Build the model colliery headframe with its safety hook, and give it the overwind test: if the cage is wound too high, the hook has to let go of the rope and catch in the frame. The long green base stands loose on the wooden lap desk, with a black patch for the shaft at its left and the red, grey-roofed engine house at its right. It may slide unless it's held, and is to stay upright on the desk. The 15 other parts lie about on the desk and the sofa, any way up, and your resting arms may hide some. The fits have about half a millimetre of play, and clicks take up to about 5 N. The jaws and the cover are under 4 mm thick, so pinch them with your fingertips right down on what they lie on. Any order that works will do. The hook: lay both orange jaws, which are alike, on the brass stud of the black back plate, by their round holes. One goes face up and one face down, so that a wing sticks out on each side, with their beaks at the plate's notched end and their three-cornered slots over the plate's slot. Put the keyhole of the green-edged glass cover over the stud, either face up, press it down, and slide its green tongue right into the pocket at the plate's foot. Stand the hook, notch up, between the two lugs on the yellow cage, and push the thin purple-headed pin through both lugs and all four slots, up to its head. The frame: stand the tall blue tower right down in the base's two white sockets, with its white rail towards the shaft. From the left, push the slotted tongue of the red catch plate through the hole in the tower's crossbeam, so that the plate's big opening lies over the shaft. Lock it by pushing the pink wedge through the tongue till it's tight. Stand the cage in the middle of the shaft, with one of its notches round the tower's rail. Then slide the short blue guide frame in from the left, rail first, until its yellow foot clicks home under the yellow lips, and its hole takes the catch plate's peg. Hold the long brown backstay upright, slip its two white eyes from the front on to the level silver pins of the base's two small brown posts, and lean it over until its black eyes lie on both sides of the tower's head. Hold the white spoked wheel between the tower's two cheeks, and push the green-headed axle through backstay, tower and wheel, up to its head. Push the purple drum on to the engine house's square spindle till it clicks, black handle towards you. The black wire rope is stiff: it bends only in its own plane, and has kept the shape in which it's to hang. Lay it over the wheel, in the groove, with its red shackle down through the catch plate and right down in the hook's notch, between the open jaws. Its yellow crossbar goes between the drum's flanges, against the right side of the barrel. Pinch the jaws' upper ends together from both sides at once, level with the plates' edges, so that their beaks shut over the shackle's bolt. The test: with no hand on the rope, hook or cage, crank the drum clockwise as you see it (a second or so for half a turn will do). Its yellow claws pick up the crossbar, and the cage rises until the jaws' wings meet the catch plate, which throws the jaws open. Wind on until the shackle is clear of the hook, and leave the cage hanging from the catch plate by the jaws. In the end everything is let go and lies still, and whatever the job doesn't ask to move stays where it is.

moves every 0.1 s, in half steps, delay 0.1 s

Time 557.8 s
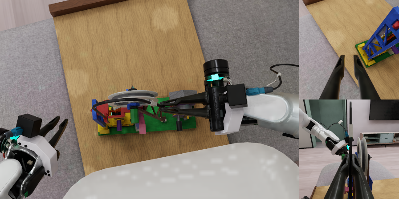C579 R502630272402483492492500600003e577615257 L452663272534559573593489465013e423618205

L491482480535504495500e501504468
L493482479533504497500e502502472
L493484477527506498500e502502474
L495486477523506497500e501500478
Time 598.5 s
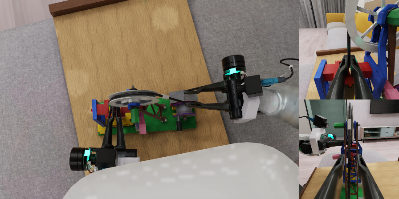C579 R514646279401487491491502600018e572618259 L481649277502496600600497498003e464648194

L500496500
L498498500502500502497
L498498500501500504497
L498500500
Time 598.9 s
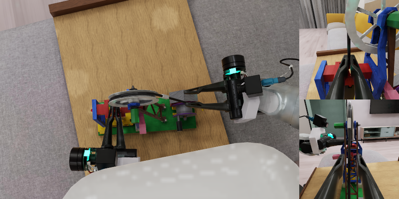C579 R514646279401487491491502600018e572618259 L481649277502495600600498498003e464648194

L498500502499500504497
hold
hold
L500500500
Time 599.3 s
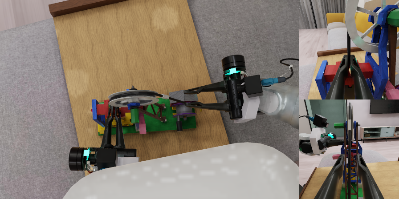C579 R514646279401487491491502600018e572618259 L481649277502496600600499498003e463648194

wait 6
R498498500
hold
R496498499502500498500
R496498499
R496496499
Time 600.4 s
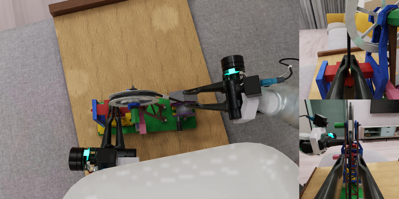C579 R514646279401488490490501600018e572617259 L481649277502496600600500498003e463648194

R496496499
R496498501
R496498501502502500500
R494498499
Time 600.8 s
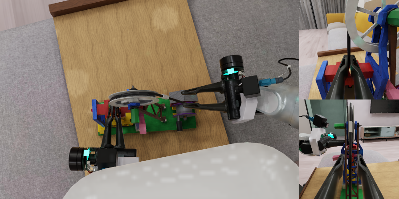C579 R513645279401488491491501600018e572617260 L481649277502496600600500498003e463648194

R494496497
R496496499
R498498502502502498500
R496498501
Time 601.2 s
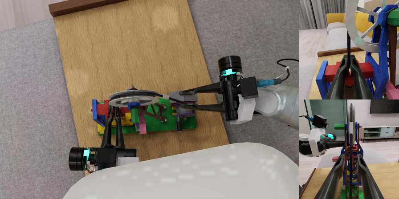C579 R512645278401488491491500600018e572617260 L481649277502496600600500498003e463648194

R496498499e493492507
R494498499e493492507
R494498499
R494498499
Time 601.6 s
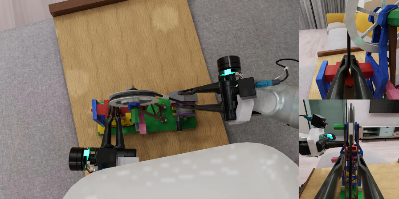C579 R511645278401489492492500600018e571616261 L481649277502496600600500498003e463648194

R494498499
R494498499
R494498499
R494498499
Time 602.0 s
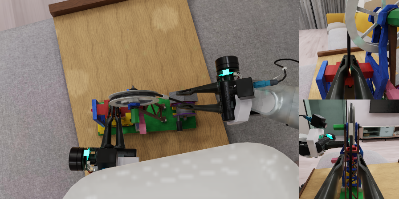C579 R510645278401489492492500600018e571616261 L481649277502496600600500498003e463648194

R494498499
R494498501
R494498501
R494500499
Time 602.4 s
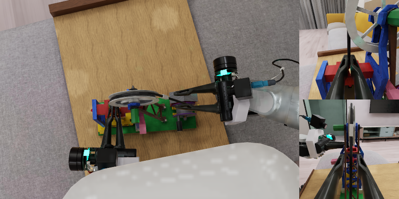C579 R509644278401489492492500600018e570616261 L481649277502496600600500498003e463648194

R494500499
R494498499
R496498499
R498498500500500500482
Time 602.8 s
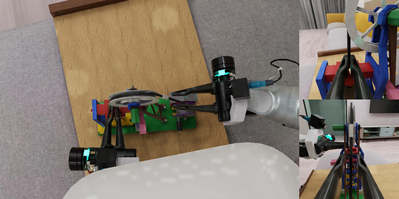C579 R508644278401489492492500600018e570616261 L481649277502496600600500498003e463648194

R498500502500502500482
R498500502500502500494
hold
hold
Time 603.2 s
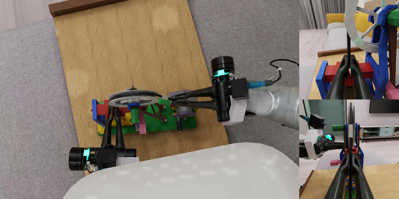C579 R508644278401489492492500600003e570616261 L481649277502496600600500498003e463648194

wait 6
R500502500
R498504500500500502497
R498504500
R498504500500498502497
R498504500
R498504500500500502497
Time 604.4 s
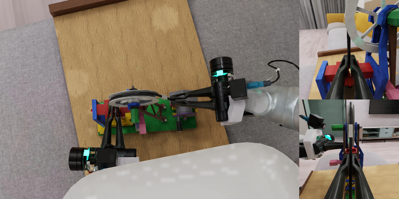C579 R507645278401487492492500600003e569617261 L481649277502496600600500498003e463648194

R498504498
R498504498502500502497
R498504500499498504497
R498504500
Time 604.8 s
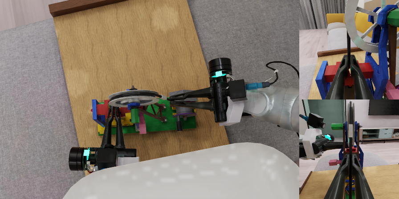C579 R507646278401486493492500600003e568618261 L481649277502496600600500498003e463648194

R498504498
R498504498500500502497
R498504498
R496506497
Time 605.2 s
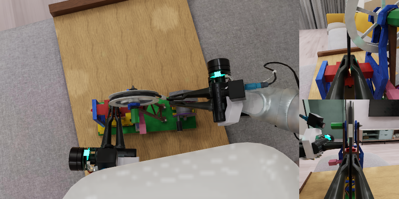C579 R507646278402484493492500600003e567619261 L481649277502496600600500498003e463648194

R496506499500498502497
R498504500
hold
hold
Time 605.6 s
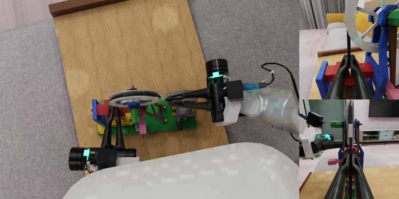C579 R506647278402483492492500600003e566620261 L481649277502496600600500498003e463648194

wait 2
L500502500
hold
L498502500
hold
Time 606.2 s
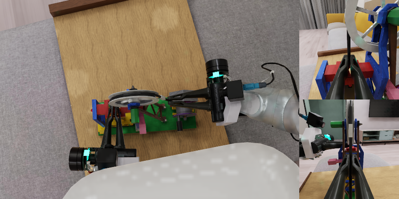C579 R506647278402483492492500600003e566620261 L481649277502496600600500498003e463648194

L498502500500500500515
L498502500500500500515
L498502500500500500512
hold
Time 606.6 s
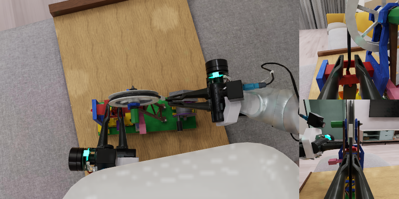C579 R506647278402483492492500600003e566620261 L481649277502496600600500498016e463648194

L498500500500500500512
L498500498500500500512
L500500490500500500507
L501500482
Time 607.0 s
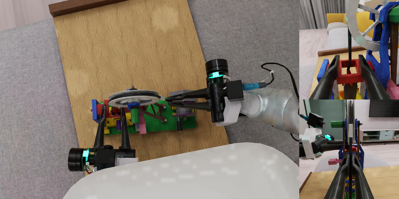C579 R506647278402483492492500600003e566620261 L480649277502496600600500498028e463648194

L499502480
L499502480
L501500482
L500500486
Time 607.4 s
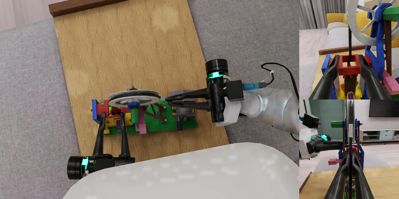C579 R506647278402483492492500600003e566620261 L480649273502496600600500498028e462647190

L500476484500500500509
L499450480500500500509
L500466486502500500505
L501492496
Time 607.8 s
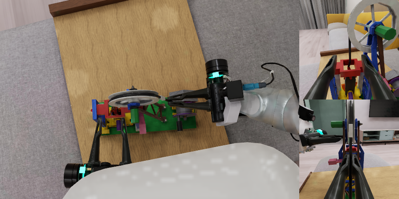C579 R506647278402483492492500600003e566620261 L480644270502496600600500498036e461646187

hold
hold
hold
L501508496e500500498
L504532488498498498500e501498492
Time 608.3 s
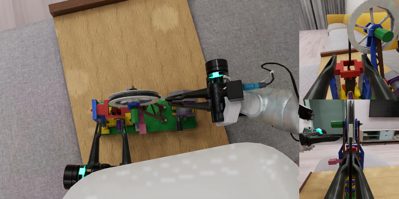C579 R506647278402483492492500600003e566620261 L480644269502495600600500498036e461646187

L506562475494496497500e500496486
L504578462492496499500e498494484
L501580454492496501500e499494482
L499568453493496503500e500494484
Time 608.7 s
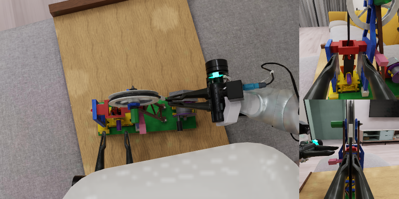C579 R506647278402483492492500600003e566620261 L481656263499498600600499501036e461645184

L499544467e500496490
L500518486e499498496
L501504496
hold
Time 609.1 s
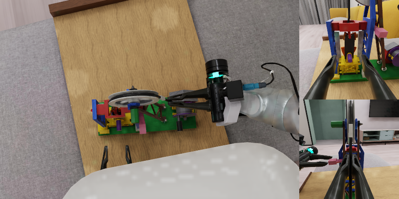C579 R506647278402483492492500600003e566620261 L481663258498500600600500502036e461645183

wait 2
L499502522e504508517
L498502566e508518552
L498496579e511520560
L497492544e505510533
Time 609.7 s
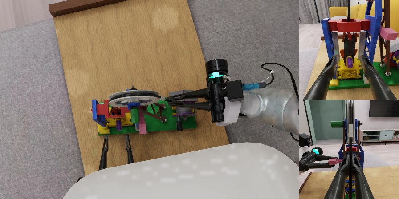C579 R506647278402483492492500600003e566620261 L481664266498501600600500502036e462647187

L498496512
hold
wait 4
R500500500502502500497
hold
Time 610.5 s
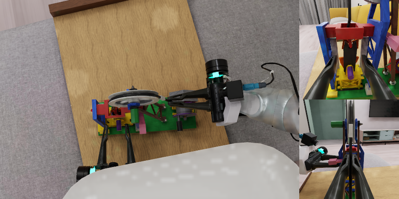C579 R506647278402483492492500600003e566620261 L480663269498500600600500502036e463648191

R500500502500502500497
hold
hold
hold
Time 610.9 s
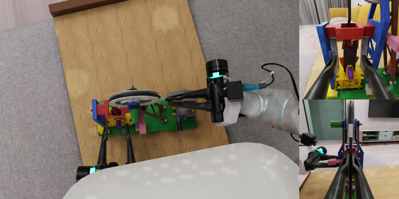C579 R506647278402483493493500600003e566620261 L480663269498500600600500502036e463648191

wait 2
L502500502
L501500504498498500500
L501500504
L501498504
L501498506500498500500
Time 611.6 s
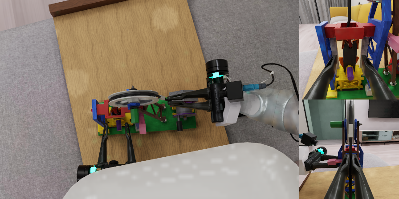C579 R506647278402483493493500600003e566620261 L480664270497501600600500503036e463648192

L501498506e518502499
L499498506498496502500e519502497
L499502504
L501500504
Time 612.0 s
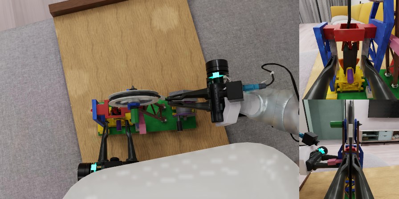C579 R506647278402483493493500600003e566620261 L480663271496502600600500504036e465648192

L499500504
L499498504
L499498506498498500500
L501500506
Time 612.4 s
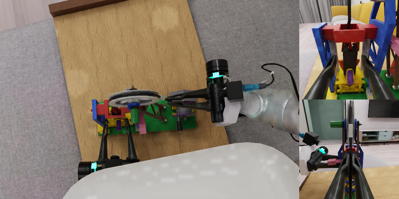C579 R506647278402483493493500600003e566620261 L480664272495503600600500505036e466648192

L501498506
L499500506
L499500506500498500500
L501498504
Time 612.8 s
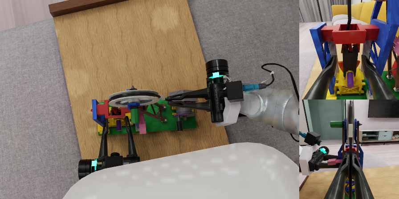C579 R506647278402483493493500600003e566620261 L480664273494503600600500506036e466648193

L501498504
L501498506
L499500506500498500500
L499500506
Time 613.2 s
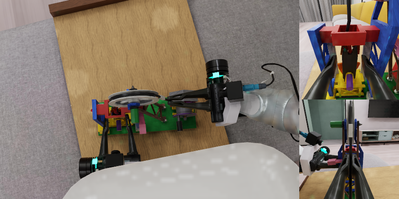C579 R506647278402483493493500600003e566620261 L480663274494503600600500506036e466648194

L499500506
L499500506
L499500504
L501500504
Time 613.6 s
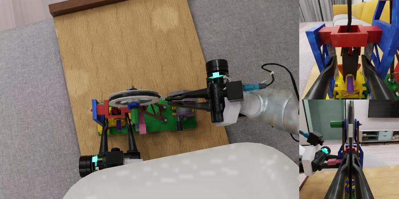C579 R506647278402483493493500600003e566620261 L480664275493504600600500507036e467649195

L501500506
L501500506
L499500506
L499500506
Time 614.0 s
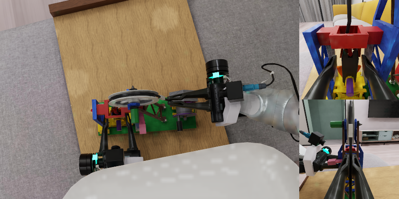C579 R506647278402483493493500600003e566620261 L480664276493504600600500507036e467649196

L501498506
L501498504
L500500502498500500479
L500500502498500500479
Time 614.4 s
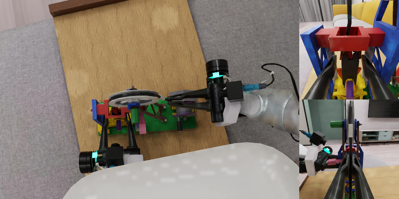C579 R506647278402483493493500600003e566620261 L480664277493504600600500507032e467649197

L500498500500500500487
L500500500500500500492
L500500500500500500492
L500500500500498500492
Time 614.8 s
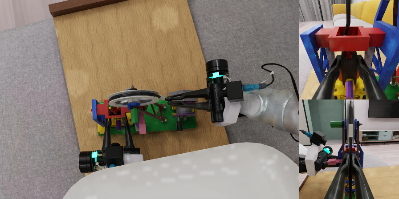C579 R506647278402483493493500600003e566620261 L480664277493504600600500507024e467649197

hold
hold
hold
hold
R500500500500502500514 L500500500500500500514
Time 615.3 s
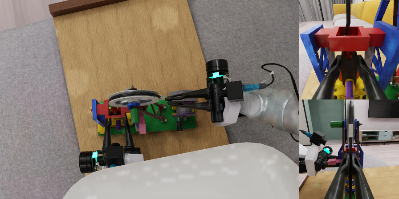C579 R506647278402483493493500600003e566620261 L480663277493504600600500507024e467649197

R500500500500502500510 L500500500500500500510
R500500500500500500507 L500500500500500500507
hold
hold
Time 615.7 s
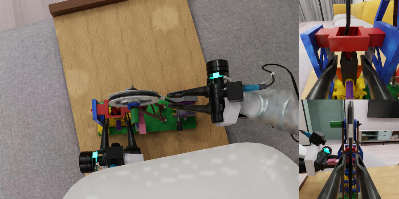C579 R506647278402483494494499600013e566620261 L480663277493504600600500507033e467649197

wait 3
R510502500 L502500488502504500500
R520504501 L504500476506508501500
R516506502 L503502482504506501500
R514506500498502500512 L503502482
R518508499496504499512 L502500476502504498500
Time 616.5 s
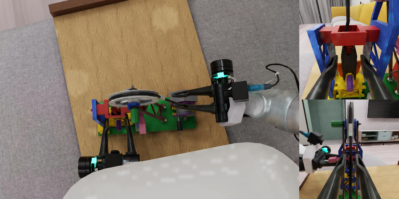C579 R509648279402483494494499600016e567620260 L480663274496501600600500504033e466648194

R522510499494504497507 L502502470
R522508499494504497500 L502502470500504500500
R514504500 L503500482
R506506499492508499500 L501500482
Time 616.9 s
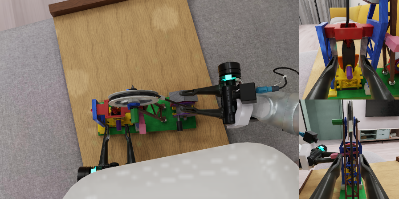C579 R512649278401483496496502600025e570620259 L481663269498500600600500502033e465647190

R505510497488512498500 L502500474
R505510495488512498500 L502502470
R505510495488514498500 L502502470
R503514492481520495500 L501502482
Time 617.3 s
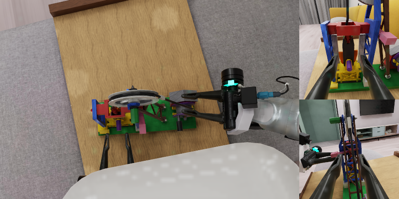C579 R513650277401484505504510599025e572620258 L481663264498500600600500502033e464646186

R503518490475524494500 L501502494
R506518487473526494500 Le511500496
R506518485473526494500 Le513500494
R506516485473526494500
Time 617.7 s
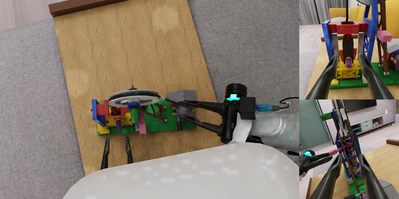C579 R514654275403491525521527594025e576621255 L481663262498500600600500502033e465646184

R506518487473526494500
R506518487473526494500
R504518484475526494500
R504518484475526494500
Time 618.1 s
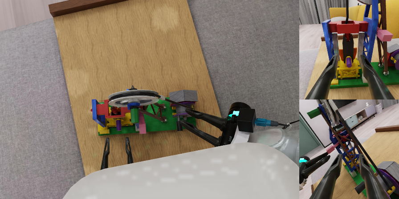C579 R515657272410502543540543581025e578622253 L481663262498500600600500502033e465646184

R506518485473526494500
R506520485472526496500
R504520486472524496500
R501512490484514498500
